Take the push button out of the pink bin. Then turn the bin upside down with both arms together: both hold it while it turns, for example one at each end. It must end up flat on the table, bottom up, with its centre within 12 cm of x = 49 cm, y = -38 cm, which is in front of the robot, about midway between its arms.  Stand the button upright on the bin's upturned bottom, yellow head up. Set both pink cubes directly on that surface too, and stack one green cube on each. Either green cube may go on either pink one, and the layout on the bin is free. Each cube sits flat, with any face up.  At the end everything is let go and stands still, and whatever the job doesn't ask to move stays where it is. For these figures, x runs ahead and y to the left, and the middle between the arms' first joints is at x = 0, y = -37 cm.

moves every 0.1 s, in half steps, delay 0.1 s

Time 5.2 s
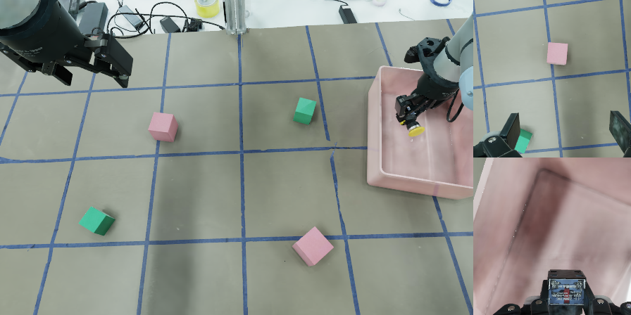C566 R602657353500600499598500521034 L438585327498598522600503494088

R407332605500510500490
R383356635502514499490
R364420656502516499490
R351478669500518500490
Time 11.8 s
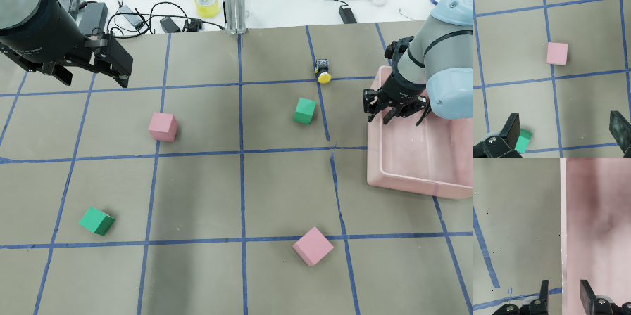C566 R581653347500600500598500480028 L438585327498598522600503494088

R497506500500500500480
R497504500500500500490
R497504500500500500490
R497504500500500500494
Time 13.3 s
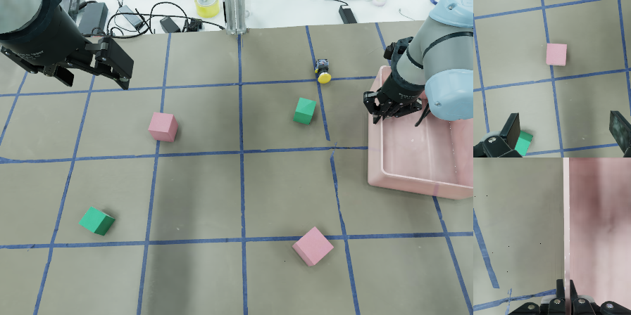C566 R580653347501600500598499480006 L438587327499597523600503491088

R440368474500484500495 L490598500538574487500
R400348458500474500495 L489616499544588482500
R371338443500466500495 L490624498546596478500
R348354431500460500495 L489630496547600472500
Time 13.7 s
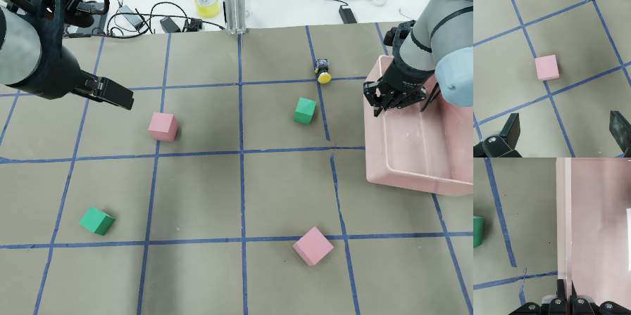C566 R574639345500600500599500486005 L437598327513593535593501463088

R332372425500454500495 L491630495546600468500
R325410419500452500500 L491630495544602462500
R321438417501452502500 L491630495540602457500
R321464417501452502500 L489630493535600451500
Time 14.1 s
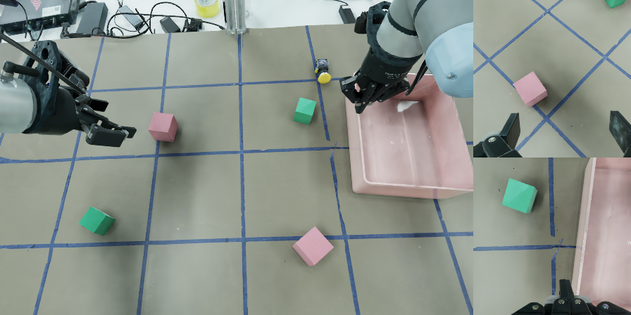C566 R554624336500600500600500504001 L436614326541582539569500428088

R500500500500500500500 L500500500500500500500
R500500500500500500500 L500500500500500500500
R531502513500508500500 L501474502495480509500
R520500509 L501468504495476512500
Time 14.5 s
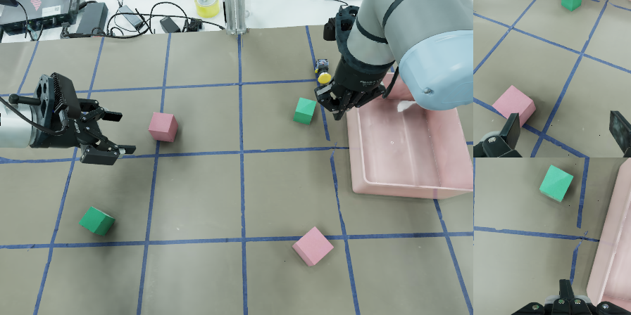C566 R544622332500600500599500513001 L436624326559574532549498413088

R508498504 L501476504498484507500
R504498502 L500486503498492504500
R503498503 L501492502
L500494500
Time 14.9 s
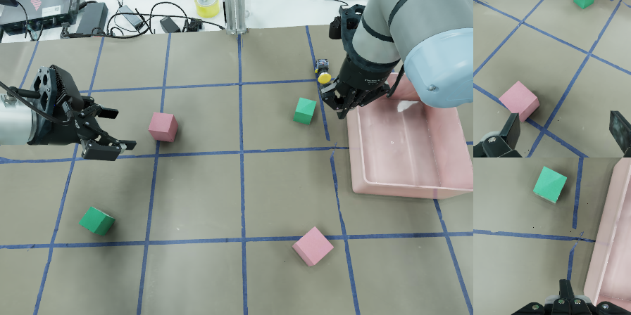C566 R546622332500600500599500512001 L436621326553577535556499417088

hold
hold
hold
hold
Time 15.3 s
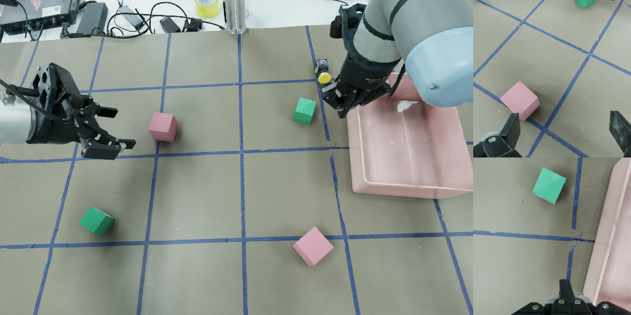C566 R546622333500600500599500512001 L436620326553578535556499417088

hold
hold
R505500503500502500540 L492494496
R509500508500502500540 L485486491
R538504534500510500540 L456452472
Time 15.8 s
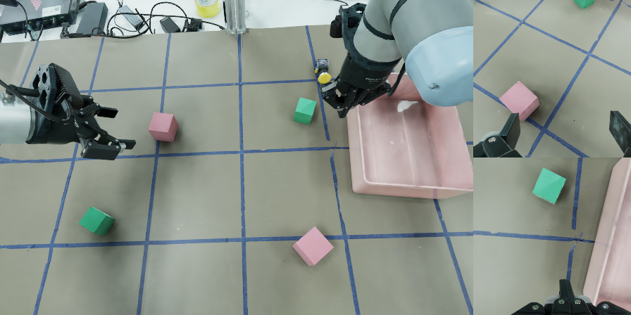C566 R546622333500600500599500512001 L436620326553578534556499417088

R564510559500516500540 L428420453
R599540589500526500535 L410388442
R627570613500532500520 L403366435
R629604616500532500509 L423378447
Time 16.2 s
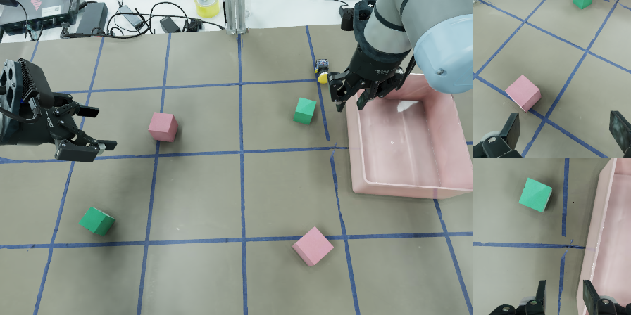C566 R553624339500600500600500506041 L428612321553578534556499417088

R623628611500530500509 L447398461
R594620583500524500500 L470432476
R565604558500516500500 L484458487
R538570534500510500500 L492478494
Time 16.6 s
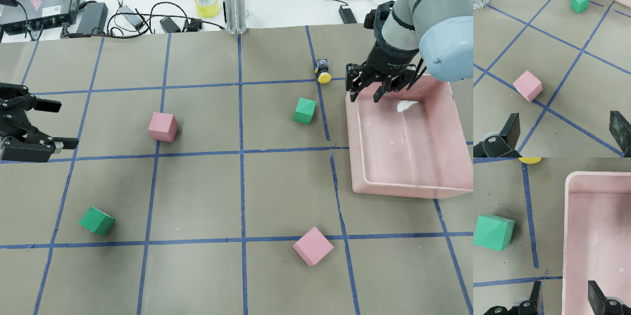C566 R567637352500600500600500494050 L421599316553577534556499417088

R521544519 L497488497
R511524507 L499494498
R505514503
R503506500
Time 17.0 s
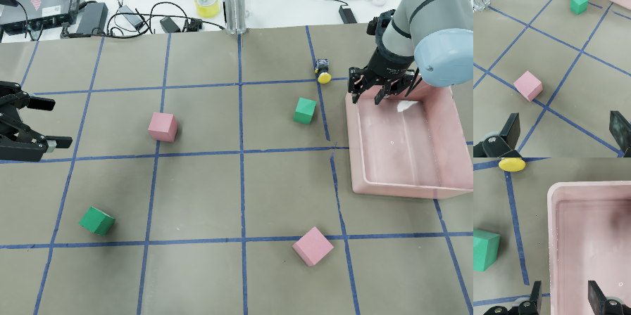C566 R571643355500600500600500491050 L420597316553577535556499417088

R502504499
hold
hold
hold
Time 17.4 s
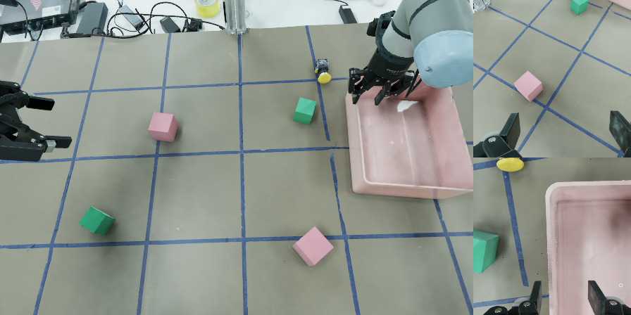C566 R571644355500600500600500490050 L420597316553577535556499417088

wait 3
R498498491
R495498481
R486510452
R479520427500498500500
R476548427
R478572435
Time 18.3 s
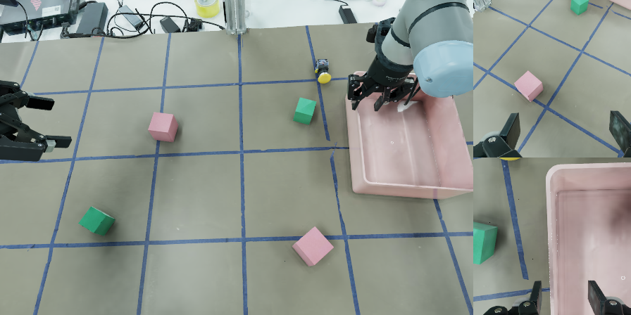C566 R570645350500600500600500490050 L420597316553577535556499417088

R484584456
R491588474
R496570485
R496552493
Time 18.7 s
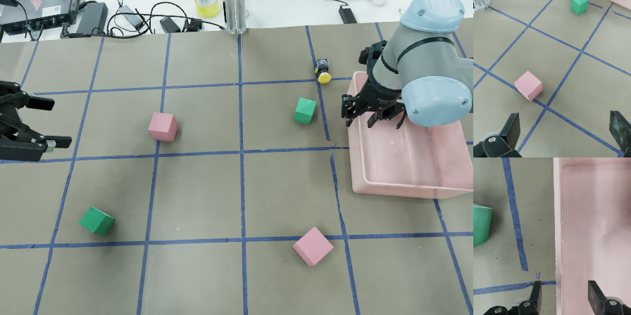C566 R568654344500600500600500491050 L420597316553578535556499417088

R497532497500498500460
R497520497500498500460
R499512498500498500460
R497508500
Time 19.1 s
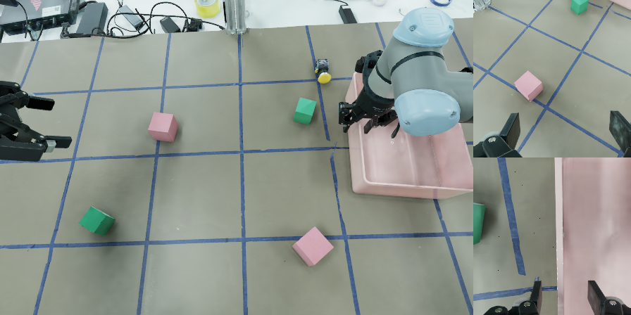C566 R568659344500600500600500491043 L420597316553578535556499417088

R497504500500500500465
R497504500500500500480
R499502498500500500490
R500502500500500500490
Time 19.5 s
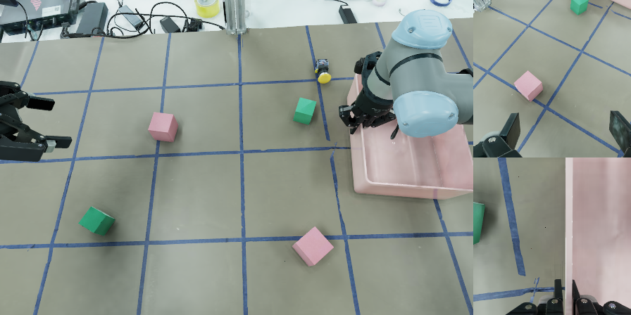C566 R568660344500600500600500491009 L420597316553578535556499417088

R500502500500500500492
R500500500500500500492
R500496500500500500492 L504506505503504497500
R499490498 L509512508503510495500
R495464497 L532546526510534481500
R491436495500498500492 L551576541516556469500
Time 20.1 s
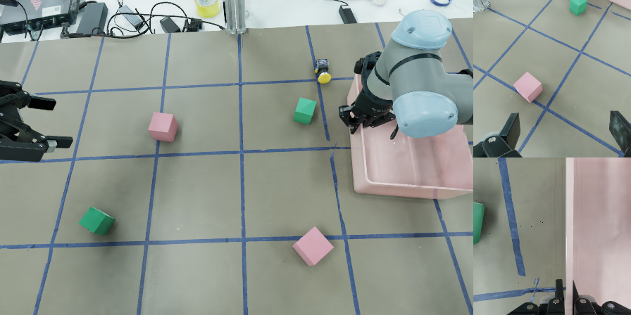C566 R568660344500600500600500491008 L421598316554577534554499416088

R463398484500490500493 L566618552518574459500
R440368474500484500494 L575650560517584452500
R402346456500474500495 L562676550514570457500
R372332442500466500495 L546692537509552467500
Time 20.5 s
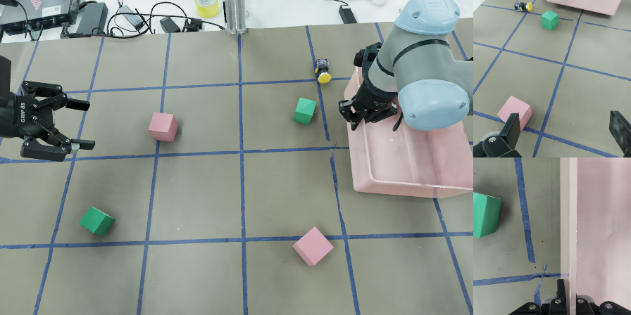C566 R564650342500600499600500495005 L428610322573566520529498404088

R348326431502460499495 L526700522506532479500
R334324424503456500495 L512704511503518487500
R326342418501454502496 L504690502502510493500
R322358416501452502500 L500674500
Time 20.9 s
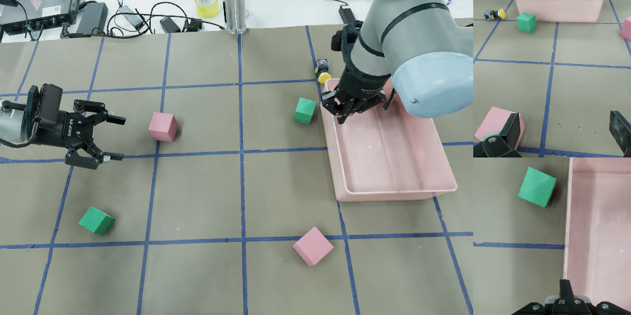C566 R547630334500600500599500510000 L431634325582557509512499401088

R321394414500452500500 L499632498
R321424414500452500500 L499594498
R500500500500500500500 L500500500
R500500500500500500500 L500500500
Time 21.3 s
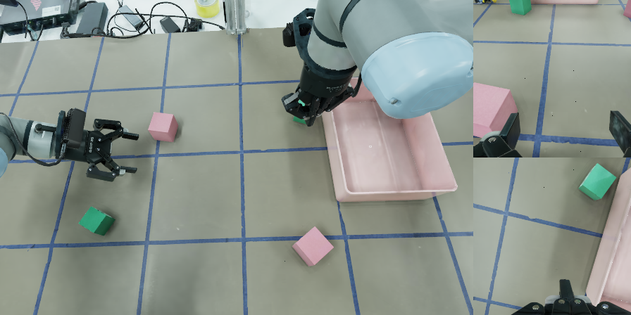C566 R526617325500600500596500529000 L432651325583556508510499400088

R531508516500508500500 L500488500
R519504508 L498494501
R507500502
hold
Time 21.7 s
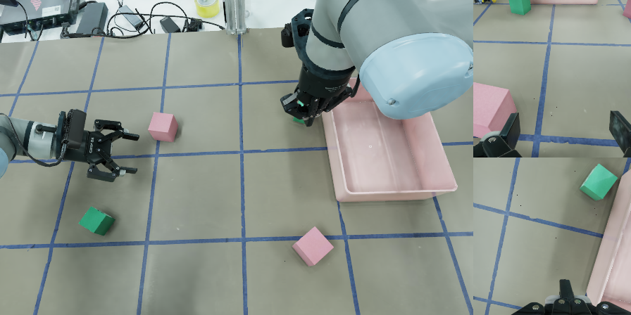C566 R527617326500600500596500528000 L432651325583556507510499400088

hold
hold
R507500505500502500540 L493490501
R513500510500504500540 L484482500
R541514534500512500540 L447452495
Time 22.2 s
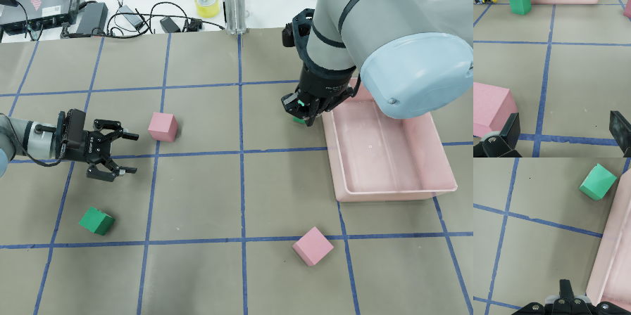C566 R528618326500600500596500528000 L431650325583556508510499400088

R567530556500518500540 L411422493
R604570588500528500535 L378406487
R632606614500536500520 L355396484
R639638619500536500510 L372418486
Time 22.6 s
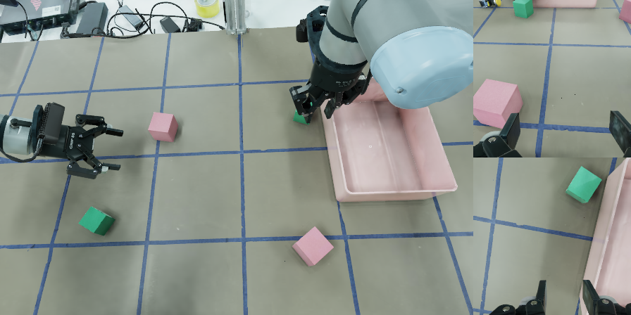C566 R535621332500600499598500521040 L422643325583556508510499401088

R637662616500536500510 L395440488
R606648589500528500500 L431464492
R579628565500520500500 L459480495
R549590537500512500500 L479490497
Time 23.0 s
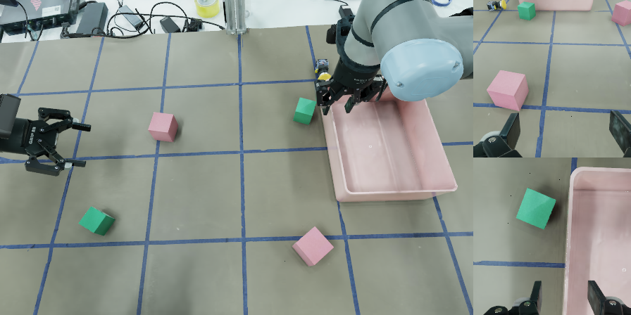C566 R550639345500600499600500506050 L409635323583556508510499401088

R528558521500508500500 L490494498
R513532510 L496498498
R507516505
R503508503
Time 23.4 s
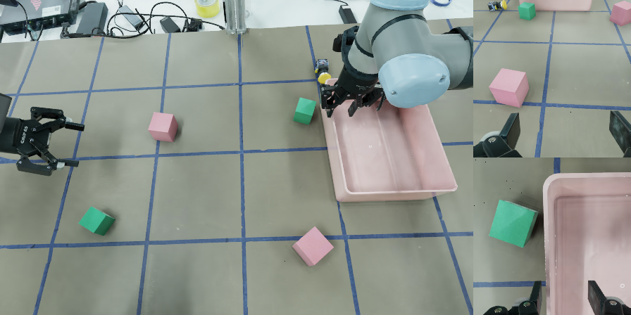C566 R555647349500600499600500502050 L406633323583556508510499400088

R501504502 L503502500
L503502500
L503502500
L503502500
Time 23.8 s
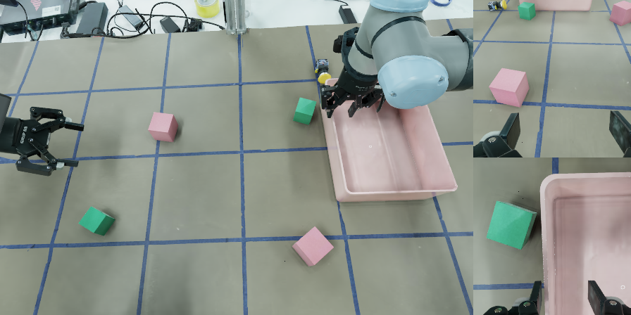C566 R555648349500600499600500502050 L406633323583556508510499400088

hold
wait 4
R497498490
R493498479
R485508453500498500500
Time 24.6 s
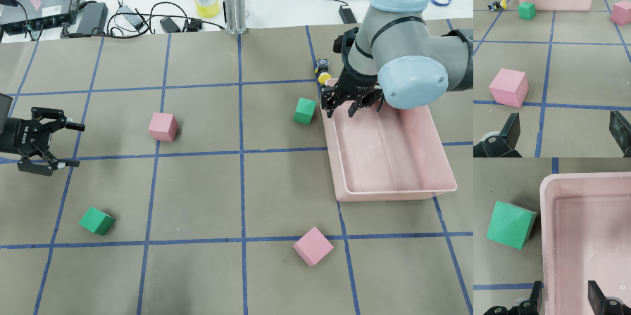C566 R555648349500600499600500502050 L407634323583556508510499400088

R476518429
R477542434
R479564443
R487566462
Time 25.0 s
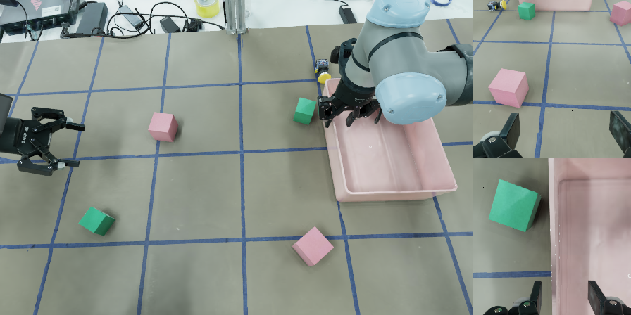C566 R553650342500600499600500502050 L407634323583556508510499400088

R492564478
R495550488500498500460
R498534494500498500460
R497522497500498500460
